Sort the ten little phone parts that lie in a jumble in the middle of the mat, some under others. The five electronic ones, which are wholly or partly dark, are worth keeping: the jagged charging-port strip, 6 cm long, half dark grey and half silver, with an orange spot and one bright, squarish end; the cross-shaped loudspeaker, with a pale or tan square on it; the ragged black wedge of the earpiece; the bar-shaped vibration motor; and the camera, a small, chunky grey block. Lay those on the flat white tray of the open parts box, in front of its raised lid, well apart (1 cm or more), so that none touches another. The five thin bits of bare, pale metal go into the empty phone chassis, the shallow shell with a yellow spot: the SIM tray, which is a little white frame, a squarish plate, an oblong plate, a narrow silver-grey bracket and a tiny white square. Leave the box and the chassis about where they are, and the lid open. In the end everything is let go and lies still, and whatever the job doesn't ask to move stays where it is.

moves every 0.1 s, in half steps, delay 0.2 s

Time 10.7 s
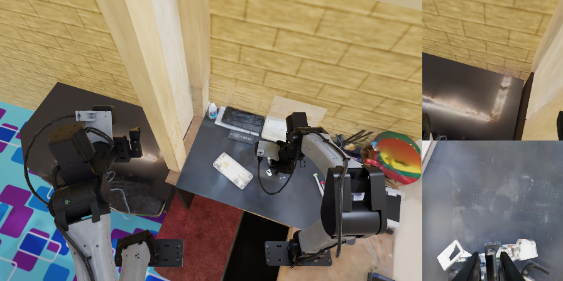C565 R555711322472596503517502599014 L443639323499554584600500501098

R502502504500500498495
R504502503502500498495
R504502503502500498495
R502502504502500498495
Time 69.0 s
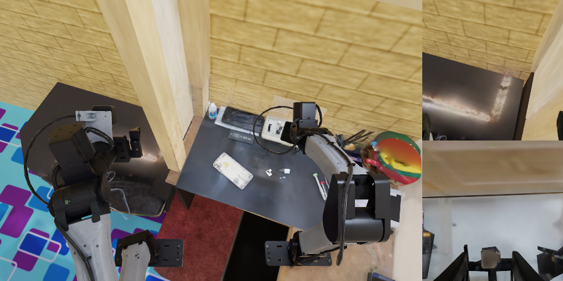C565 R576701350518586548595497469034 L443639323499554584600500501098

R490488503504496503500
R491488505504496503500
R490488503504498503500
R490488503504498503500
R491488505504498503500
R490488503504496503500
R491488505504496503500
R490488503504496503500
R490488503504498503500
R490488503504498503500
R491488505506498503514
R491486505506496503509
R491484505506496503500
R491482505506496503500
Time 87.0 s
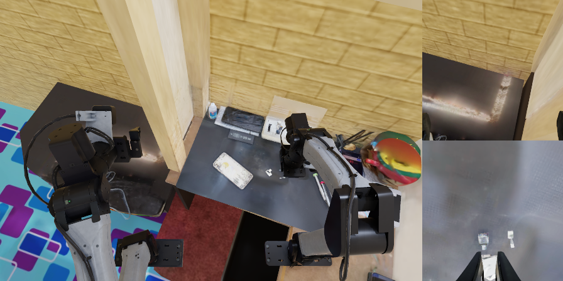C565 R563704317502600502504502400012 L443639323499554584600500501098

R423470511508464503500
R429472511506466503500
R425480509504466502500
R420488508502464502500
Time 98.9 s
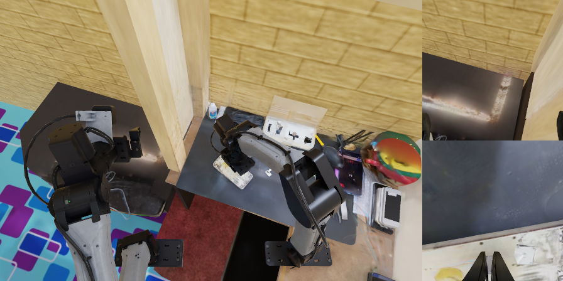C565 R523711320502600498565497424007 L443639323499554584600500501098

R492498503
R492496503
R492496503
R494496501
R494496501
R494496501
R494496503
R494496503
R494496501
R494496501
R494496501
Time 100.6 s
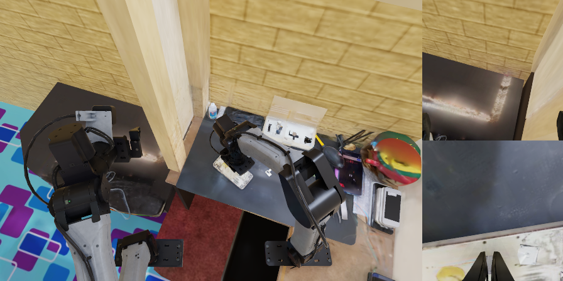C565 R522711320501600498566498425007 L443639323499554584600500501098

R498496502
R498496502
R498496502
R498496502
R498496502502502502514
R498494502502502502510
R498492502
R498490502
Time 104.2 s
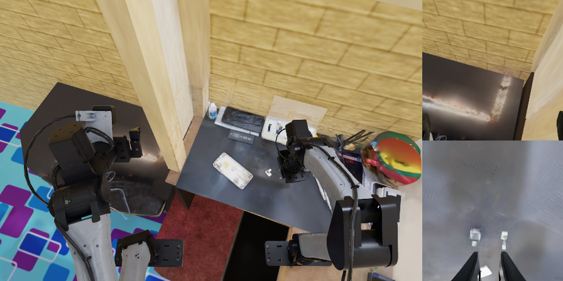C565 R564706315499600507519507402017 L443639323499554584600500501098

R503510496
R505508495
R506506497
R506504497
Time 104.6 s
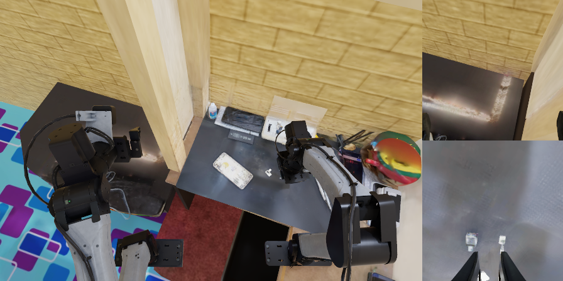C565 R564707315500600506518506402017 L443639323499554584600500501098

R506504497
R506504497
R504504498
R504504498
R506504497
R506504497
R506504497
R506504497
R506504497
R506504497
R504504498
R504502498
R504502498
R504502498
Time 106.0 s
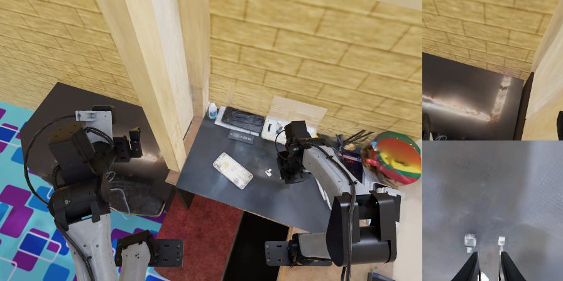C565 R564708314500600506518506402017 L443639323499554584600500501098

R504502498
hold
hold
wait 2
R506508497496502498500
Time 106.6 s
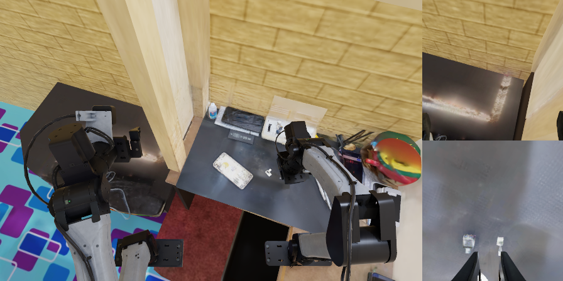C565 R564708314500600505517505402017 L443639323499554584600500501098

R507512495494502497500
R507514495493502495500
R505514495494502497500
R503514494492502497500
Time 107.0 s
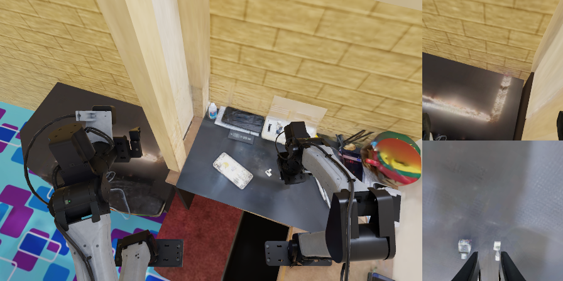C565 R564709314500600503517503401017 L443639323499554584600500501098

R502512496494500499500
R502508496
R500506496496500500500
R500504498
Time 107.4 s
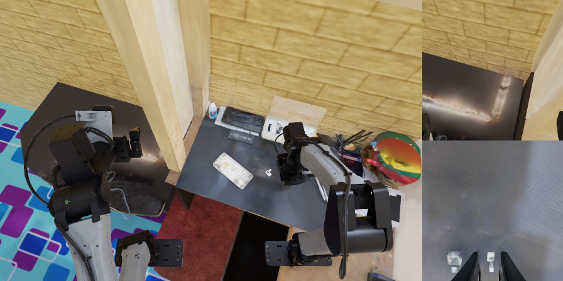C565 R565712312502600499516499401017 L443639323499554584600500501098

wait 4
R500502500498500500495
R500502500498500500495
R500504500498500500493
R500502498498500500494
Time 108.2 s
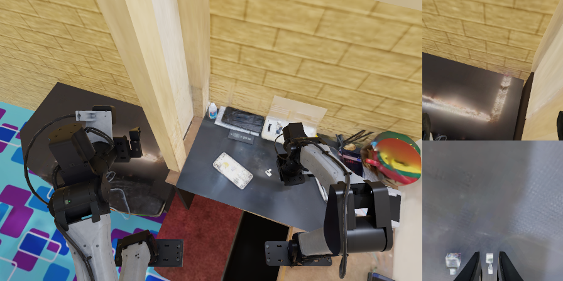C565 R565712312502600499516498401014 L443639323499554584600500501098

R500502498496500500495
R500502496496500500495
hold
hold
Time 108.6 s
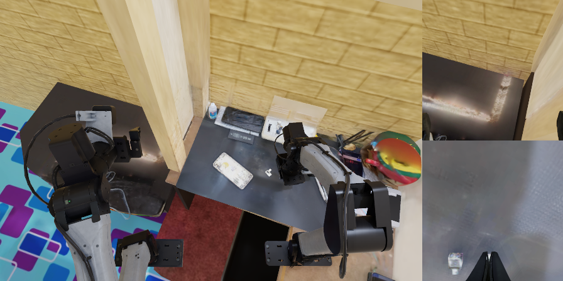C565 R565712313501600499516499401003 L443639323499554584600500501098

hold
R500502498498500500506
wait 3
R499472512512500501500
R499440524529500503500
R479426527527488503500
R459422527518478502500
R433442530508472501500
R416452540508470501500
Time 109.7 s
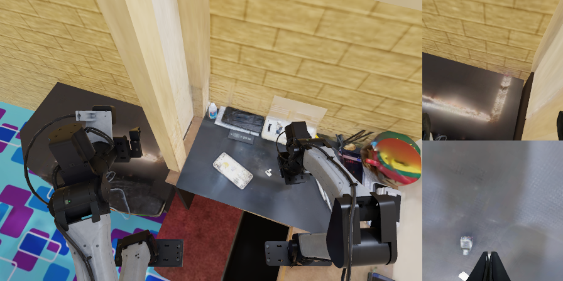C565 R564707313501600505517504402003 L443639323499554584600500501098

R418466536506474501500
R417476532504478500500
R415478532504478502500
R415480532504480502500
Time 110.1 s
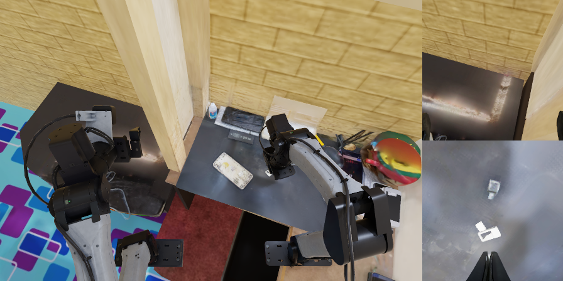C565 R552702316500600504533503406003 L443639323499554584600500501098

R413482531504480502500
R409484529504480502500
R411486529504480502500
R411490529504478502500
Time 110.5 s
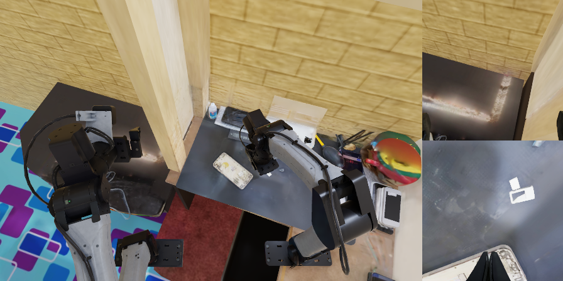C565 R539702319501600501544501410003 L443639323499554584600500501098

R415494529502476504500
R426494525502478504500
R438500520502476504500
R444502517502474504500
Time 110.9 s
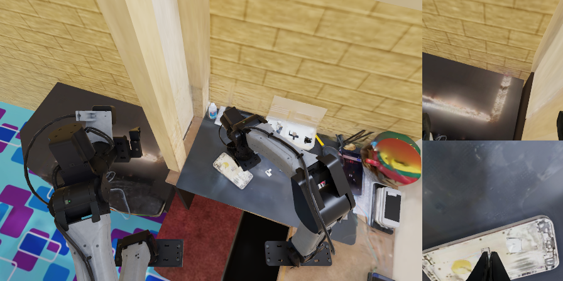C565 R526704322502600500554499416003 L443639323499554584600500501098

R449502514500472504500
R461504511503478506500
R471504508503482508500
R474502505503486508500
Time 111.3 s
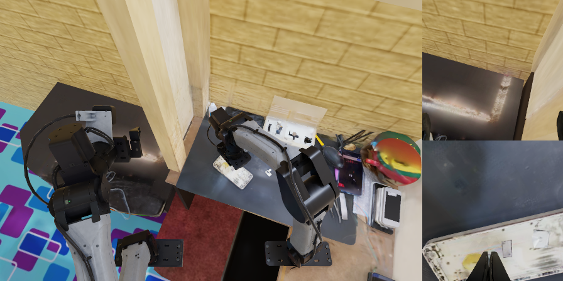C565 R520707323504600498561496421003 L443639323499554584600500501098

R476506501503488508500
R480510498501488506500
R483512494501490506500
R491512493498494504500
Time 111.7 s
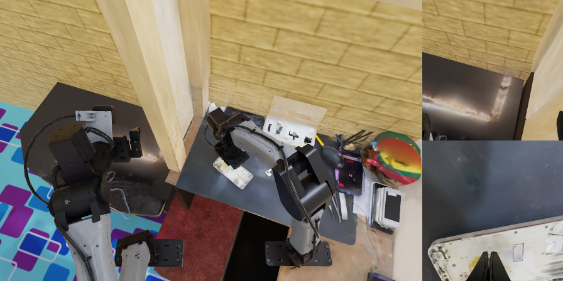C565 R518709325502600499564498423003 L443639323499554584600500501098

R495508495498496502500
R494504497
R494502497
R492500497
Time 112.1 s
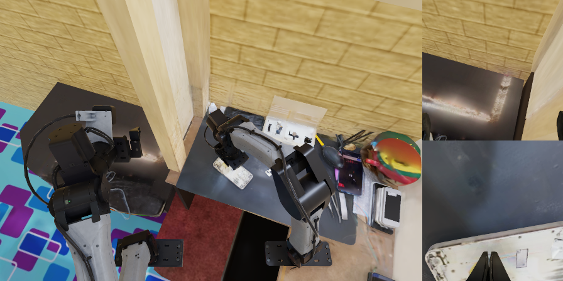C565 R518711325502600499564498424003 L443639323499554584600500501098

R492500497
R492498497
R492498497
R492498497
R492498497
R492500497
R494500499
R494498497
R496498497
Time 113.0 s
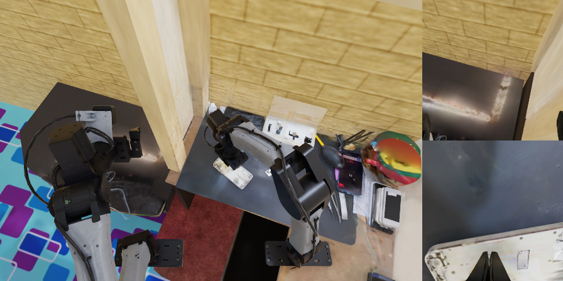C565 R518711325502600499564498424003 L443639323499554584600500501098

R496498497
R496498498
R494498499
R494498499
R496498498
R496498498
R494498499
R494498499
R496498498
R496498498
R494498499
R496498498
R494498499
R494496499500496502514
R494496499502496502509
R494494499
R494490499
R491464505509496509500
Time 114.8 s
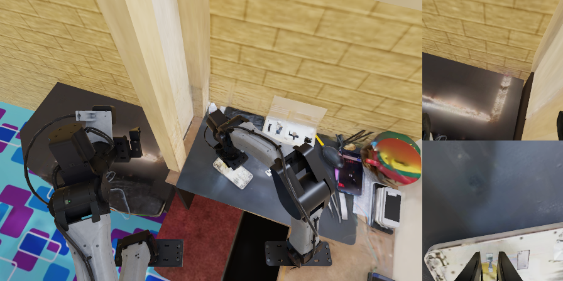C565 R518711325502600499565498424012 L443639323499554584600500501098

R487438510518496514500
R507424509519508510500
R529416507519522504500
R559434501514530498508
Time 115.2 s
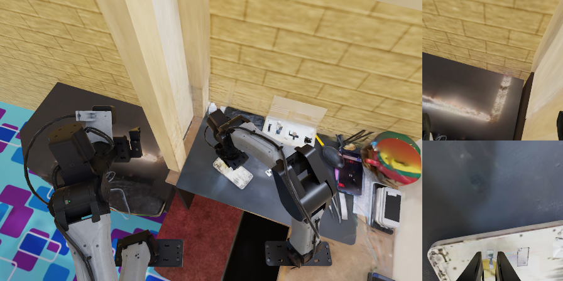C565 R517709325500600501565501424012 L443639323499554584600500501098

R583454500511534493508
R585464500511532493500
R585468500511530493500
R589470499511530493500
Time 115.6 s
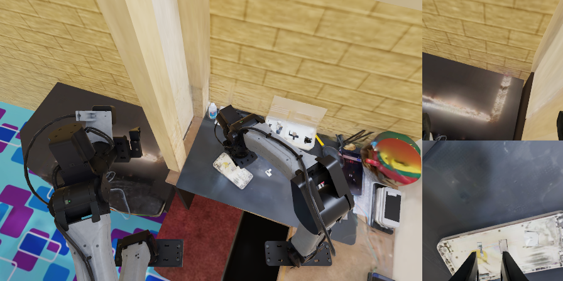C565 R525701325501600506555504417020 L443639323499554584600500501098

R587472500511530493500
R588476497511530491500
R590480495511530491500
R588482495511528491500
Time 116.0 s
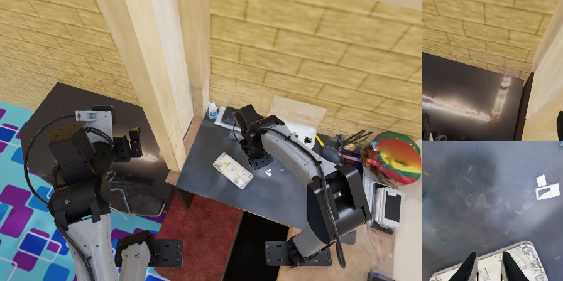C565 R539700324505600507542504409020 L443639323499554584600500501098

R588486495513530490500
R586490496513530490500
R570490499513526490500
R559496501513528488500
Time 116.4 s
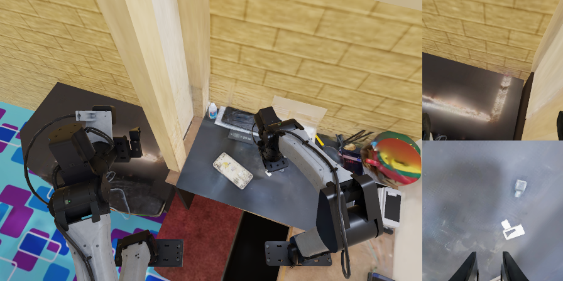C565 R554701322512599507526504403020 L443639323499554584600500501098

R549502502513530488500
R542500501511528491500
R532504500509522493500
R522506501505514493500
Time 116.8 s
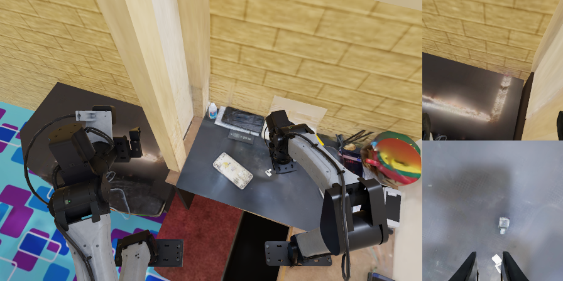C565 R561703321516598507515505401020 L443639323499554584600500501098

R516508500503510494500
R514510502502508496500
R514514500500506496500
R512514499500506496500
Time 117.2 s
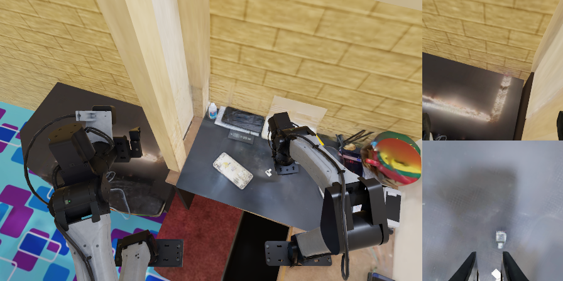C565 R563705321518598508509506401020 L443639323499554584600500501098

R510510499500504496500
R506508499500502496500
R502506500500500498500
R502504500
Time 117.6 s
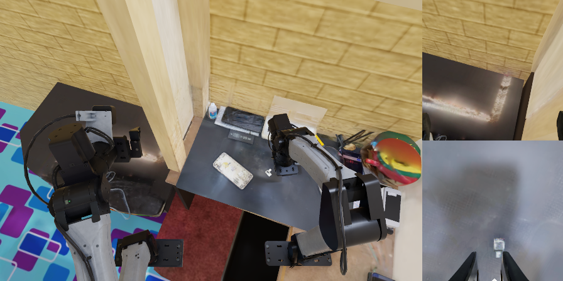C565 R564707321519598506508504400020 L443639323499554584600500501098

hold
hold
hold
hold
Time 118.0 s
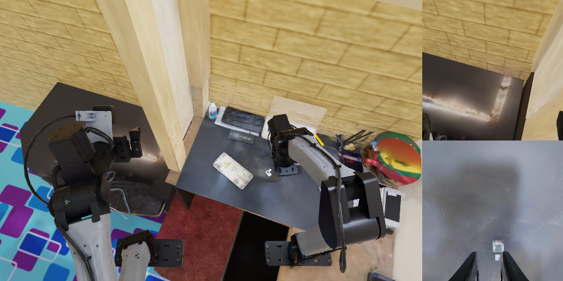C565 R564708320519598505508504400020 L443639323499554584600500501098

hold
R502498502
R502498502
R502498502
R502498502
R502498502
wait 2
R502504498498500498500
R502510496494500497500
R502512496494498497500
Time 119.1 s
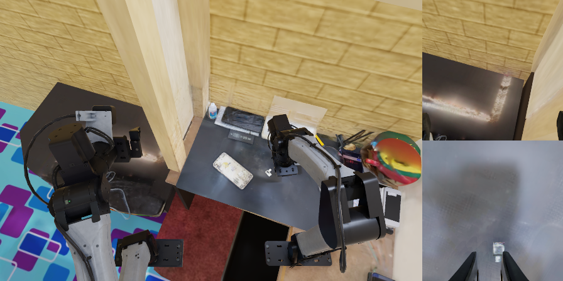C565 R564708321520598506508504400020 L443639323499554584600500501098

R501516494492500499500
R501514494494500499500
R502512496494500499500
R500510496
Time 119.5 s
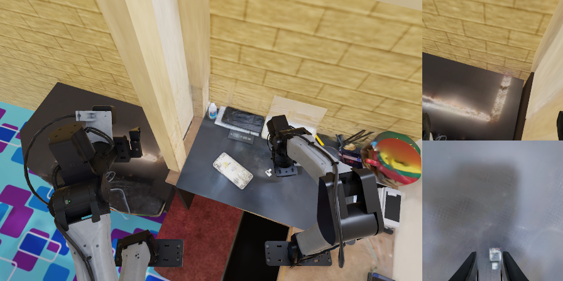C565 R565710320521598503508501400020 L443639323499554584600500501098

R499510494494500501500
R500508496
R500506496
R498504498
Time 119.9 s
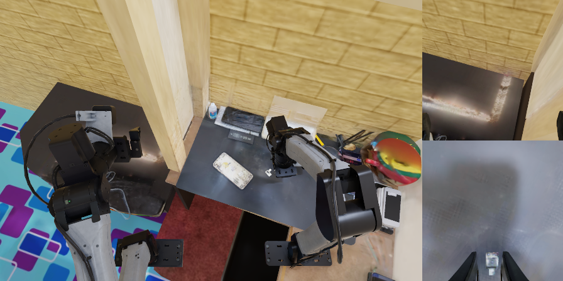C565 R565712319521598500508499400020 L443639323499554584600500501098

R498504498
R498504498
R498504498
R498504498
R498504498
R498504498498498500495
R498504498498498500495
R498504498498498500492
R500504496496498500493
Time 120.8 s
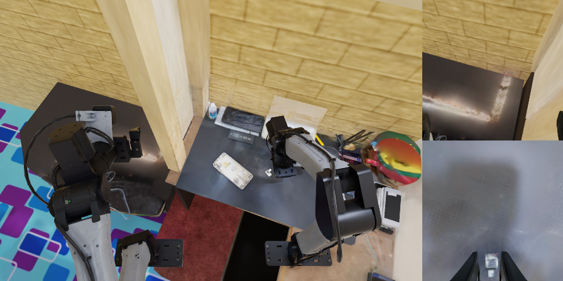C565 R565712319521598500508498400017 L443639323499554584600500501098

R500504496496500500494
R500504496496500500495
R498504496498498500495
R498504498498498500495
